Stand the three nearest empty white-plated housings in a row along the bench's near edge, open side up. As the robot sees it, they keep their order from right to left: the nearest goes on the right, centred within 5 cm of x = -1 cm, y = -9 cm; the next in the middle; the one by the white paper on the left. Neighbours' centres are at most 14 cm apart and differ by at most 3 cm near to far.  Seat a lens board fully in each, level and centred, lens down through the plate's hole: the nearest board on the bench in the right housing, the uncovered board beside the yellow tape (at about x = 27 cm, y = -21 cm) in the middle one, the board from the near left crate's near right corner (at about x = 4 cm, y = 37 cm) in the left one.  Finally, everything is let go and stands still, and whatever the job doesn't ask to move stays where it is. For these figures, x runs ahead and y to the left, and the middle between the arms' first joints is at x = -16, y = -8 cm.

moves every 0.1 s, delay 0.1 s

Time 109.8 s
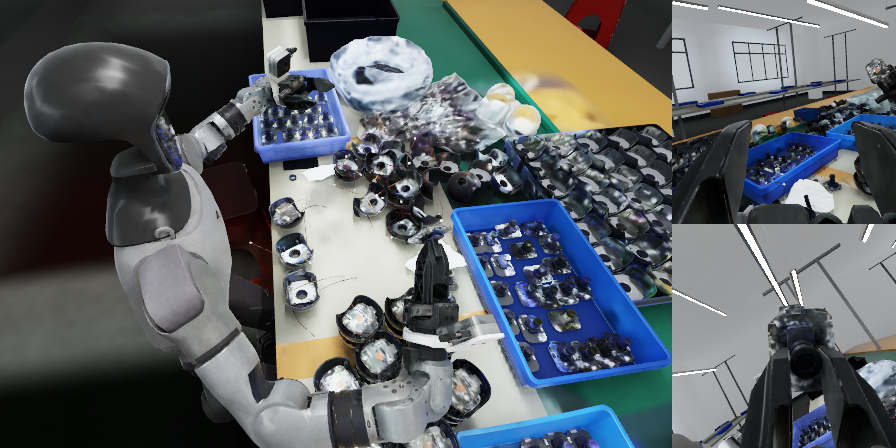C550 R533592321506443582582549529015e486619276 L496597417574470440441512420056e431621411

R498499497
R498500498
R498500498
R498500498
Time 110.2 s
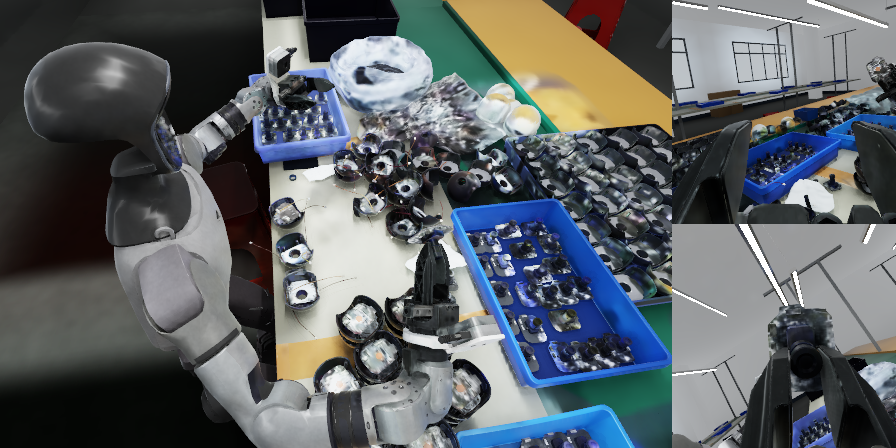C550 R533592320506443582583549528015e486619276 L496597417574470440441512420056e431621411

hold
hold
hold
hold
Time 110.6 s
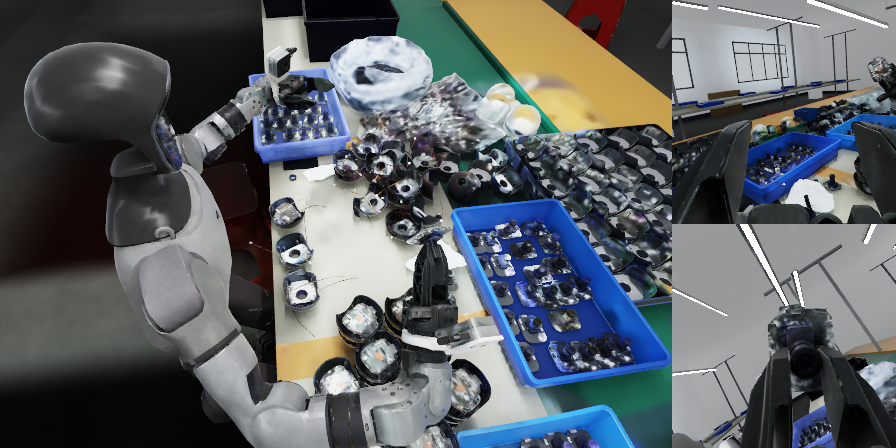C550 R532592320506443582583549529015e485619275 L496597417574470440441512420056e431621411

L503501499498501500500e502502499
L512501496492501501500e508506497
L525503491484503503500e517511494
L540504481477506505500e527514490
L552505467474510509500e537514486
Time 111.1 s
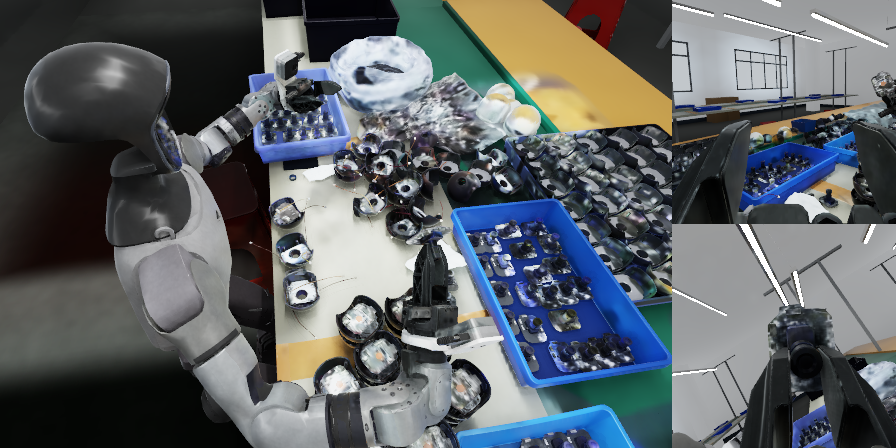C550 R532592320506443582583549528015e485619275 L502597415573462443440502420056e436623409

L561504449474515513500e545513481
L564501427477521516500e550508476
L562497405484526519500e554501472
L551495387492529521500e553494468
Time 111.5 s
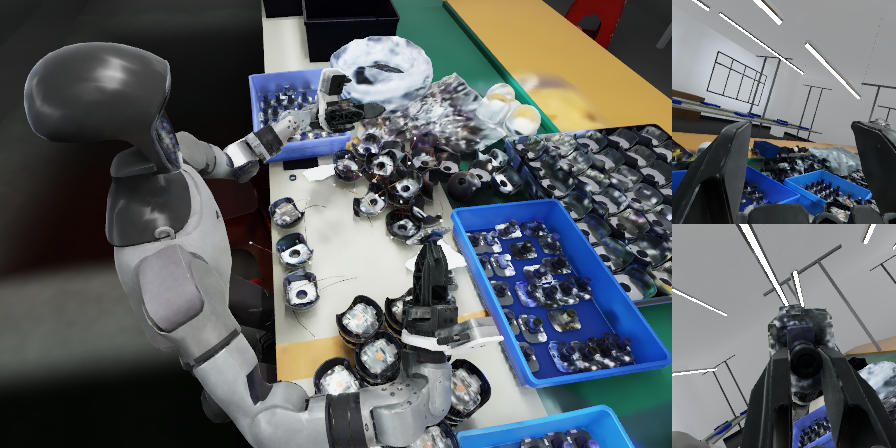C550 R532592320506443582583549528015e485619275 L523597397569454444429470436056e451627402

L534492375501530520500e550489464
L516492371509530517500e544484463
L499493378515527513500e537481464
L488497395518523509500e528481468
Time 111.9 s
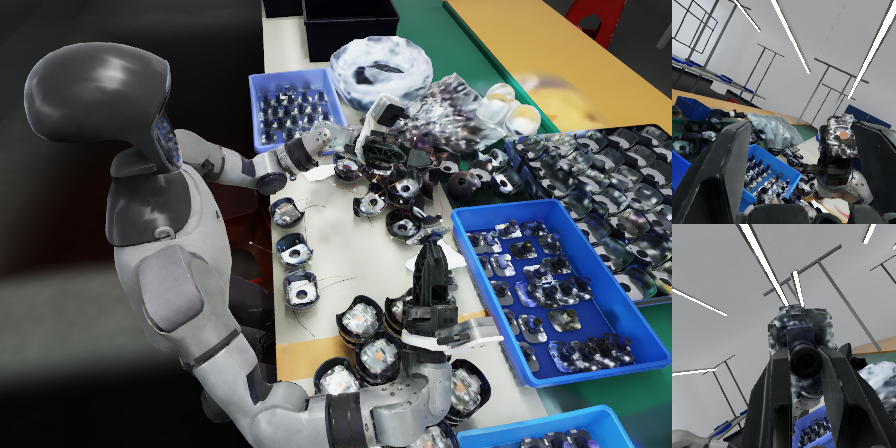C550 R532592320506443582583549528015e485619275 L535592356555466424420453463056e468624390

L482500418516518506500e520484474
L485501447512511503500e512489483
L491501473507506501500e506495491
L494499487503504499500
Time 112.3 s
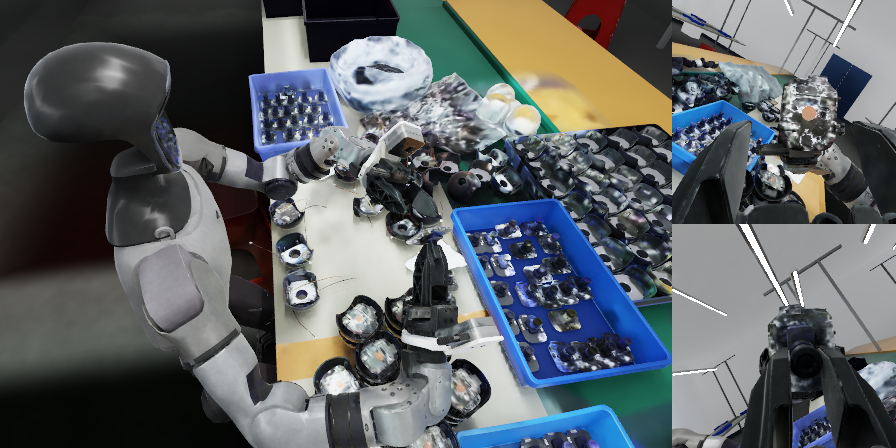C550 R532592320506443582583549528015e485619275 L531592332542483411417452470056e475619382

L496498492501502499500
L497497494
L497497494
L497498495
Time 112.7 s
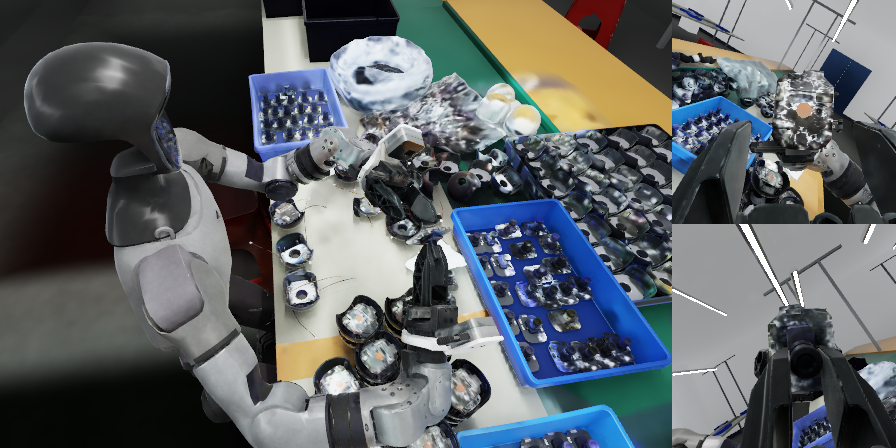C550 R532592320506443582583549528015e485619275 L530592330541484410417452470056e475619381

L498498496
L498498497
L499499497
hold
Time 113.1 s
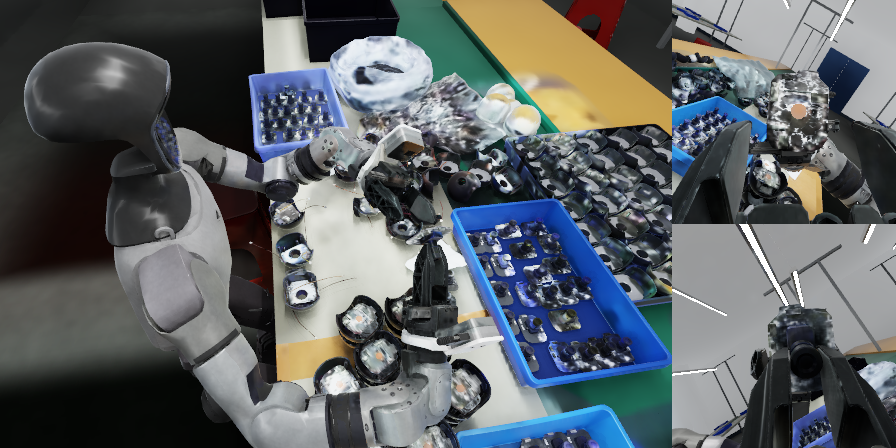C550 R532592320506443582583549528015e485619275 L530592329540484410417453471056e475619381

hold
hold
hold
L505498492500500499500e503495495
L511495476500501497500e508489485
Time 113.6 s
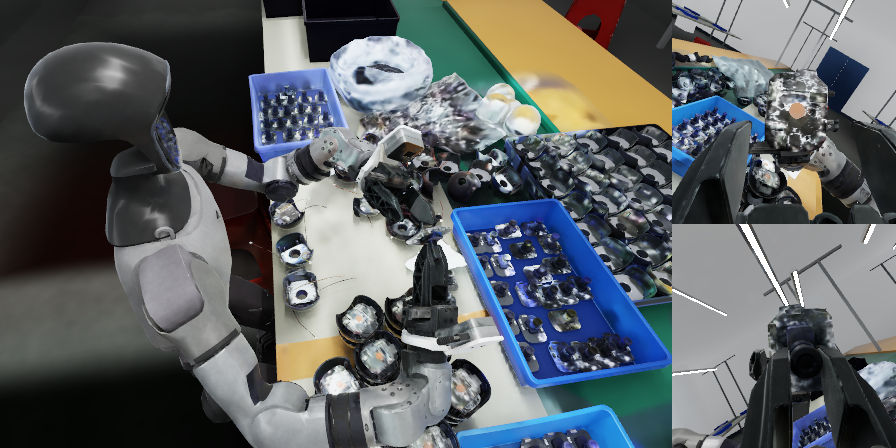C550 R532592320506443582583549528015e485619275 L530592329540484410416454471056e476618380

L513497470501501496500e509487481
L510501480e506492487
L506504495
L502503501
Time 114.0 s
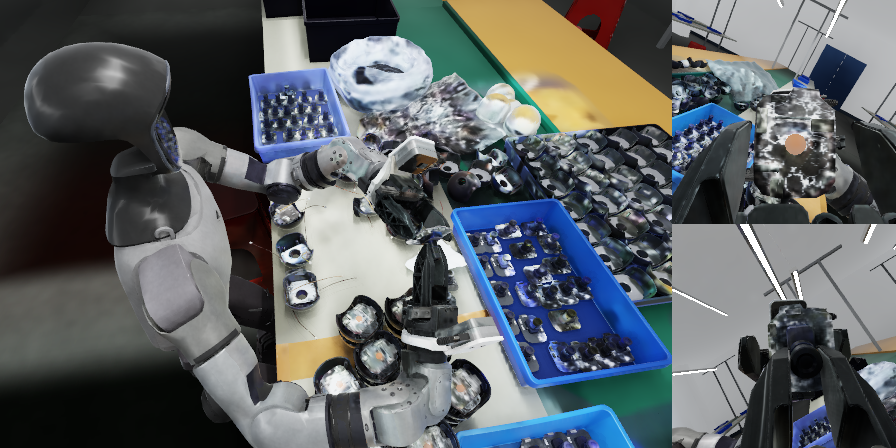C550 R532592320506443582583549529015e485619275 L533590320538483409414457472056e478615376

hold
hold
L500501500499500500492
L500501500499500500492
L500500500500500500484
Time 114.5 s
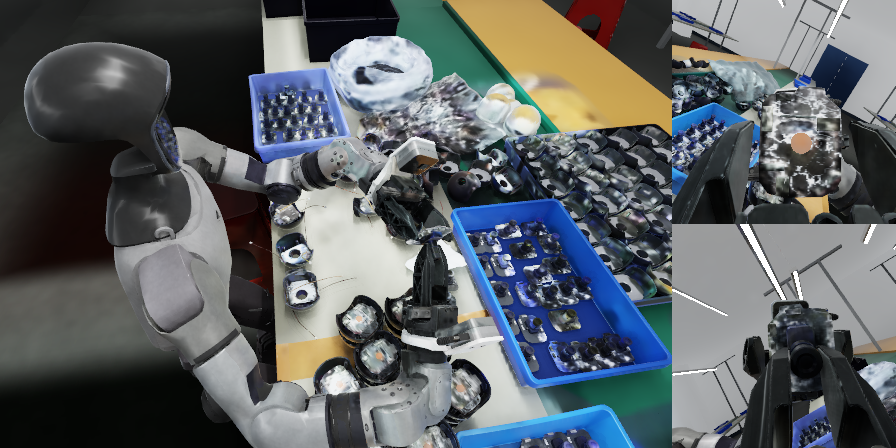C550 R532592320506443582583549529015e485619275 L533590321538483409414457472051e478615376

L500500500500501500484
L500500500500501500484
L500500500500501500485
L499500500500501500492
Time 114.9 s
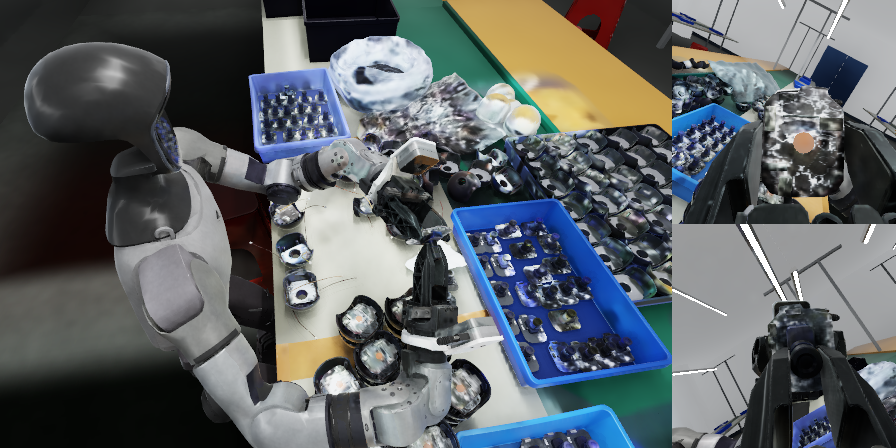C550 R532592320506443582583549528015e485619275 L534590321538483409414457472042e478615376

L499500500500500500492
L499500499500500500492
hold
hold
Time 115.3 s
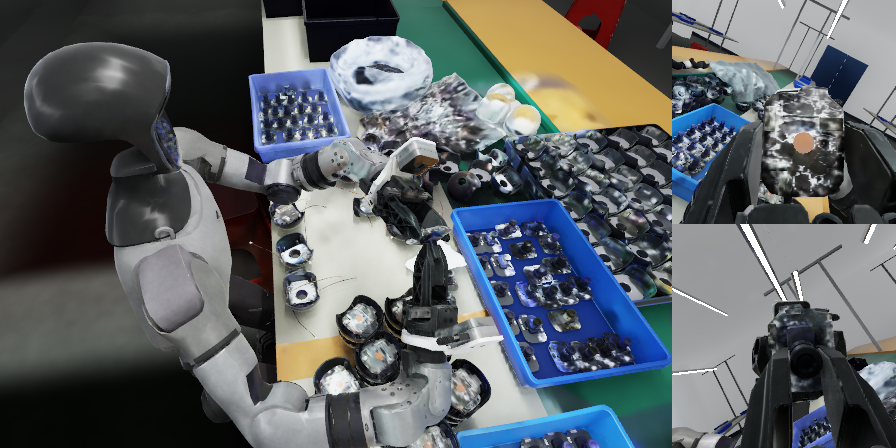C550 R532592320506443582583548529015e485619275 L533590321538483409414457472042e478615376

hold
R501500500500500500540
R501500500500500500540
R501500500500500500532
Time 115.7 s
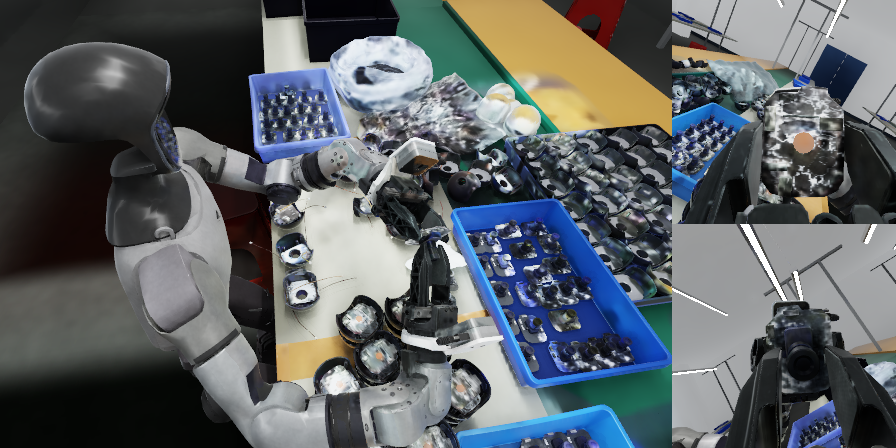C550 R532592320506442582583548529034e485619275 L533590320538483409414457472042e478615376

R500500501500500500512
hold
hold
hold
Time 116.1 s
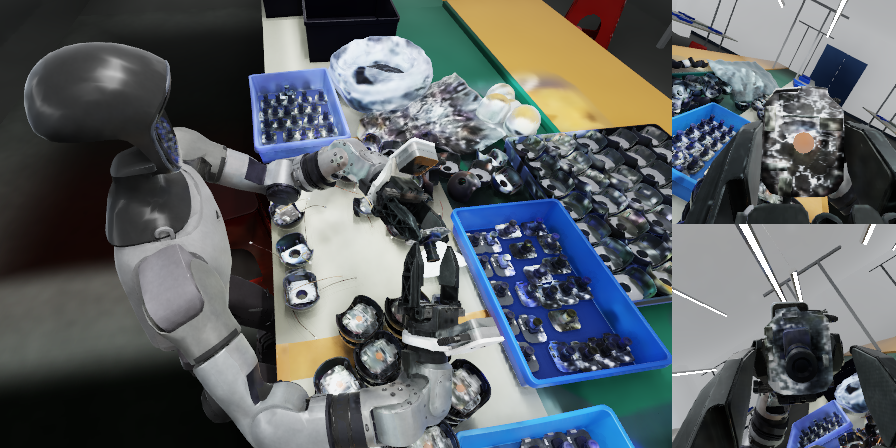C550 R532592320506443582583549528055e485619275 L533591320538483409414457472042e478615376

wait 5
L499500501501500499490e500499502
L496502503505500497490e500498506
L491505505511500494490e499497513
L485510506518501491490e497496519
L479518506524502489490e496495524
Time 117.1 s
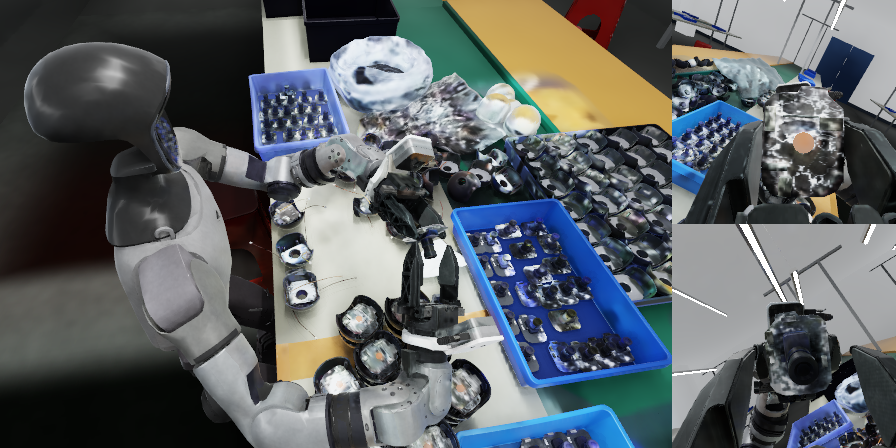C550 R532592320506442582583549528055e485619276 L532591322538488408412464468042e478615379

L474528506529503489490e493495528
L469538508533505489490e490493531
L464550511536506492490e487492533
L460561516538507495490e484491533
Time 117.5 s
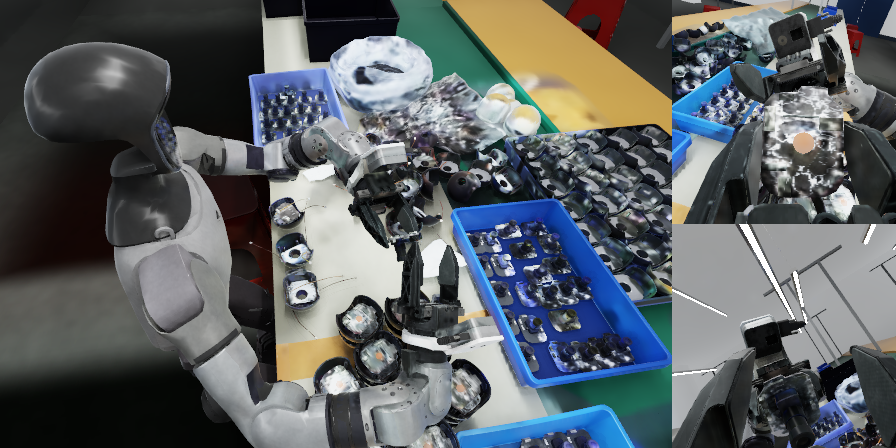C550 R532592320506442582583549528055e485619276 L523601326535516408408488462042e475613389

L456568522539507499490e481491532
L453571530538507502490e479490531
L450570536536507505490e477489529
L448566540533507508490e476489526
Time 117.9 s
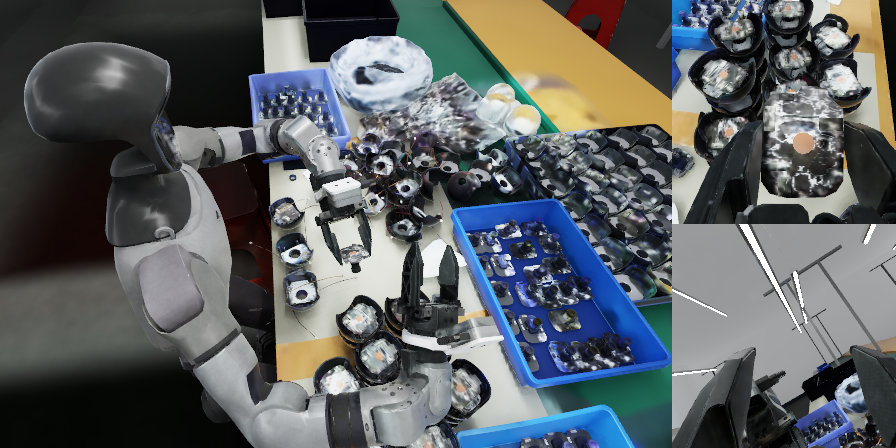C550 R532592320506442582583549528055e485619276 L508624335528556422405506470042e468609401

L448558540529507510490e477489521
L450549539525505510490e478490517
L456538535520504510490e481492514
L465527527515503508490e485494510
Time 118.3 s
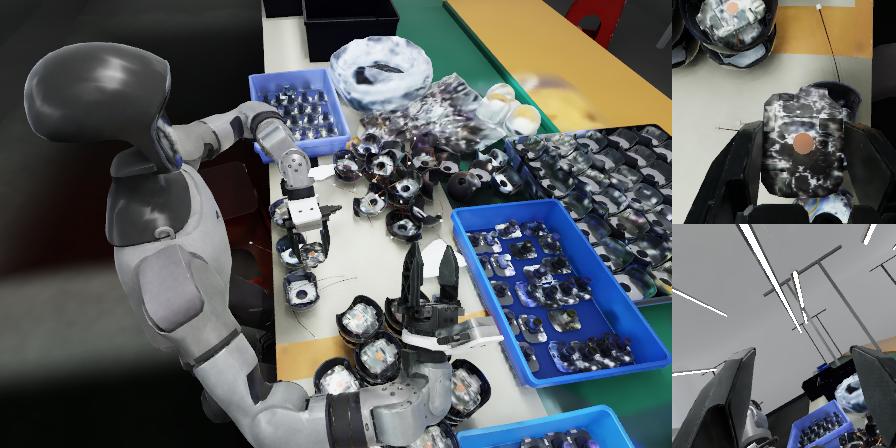C550 R532592320506442582583549528055e485619276 L489643349514582444402504480042e460605408

L479516518509501505490e491496506
L491508510505500502490e495499503
L499503505
L503501504
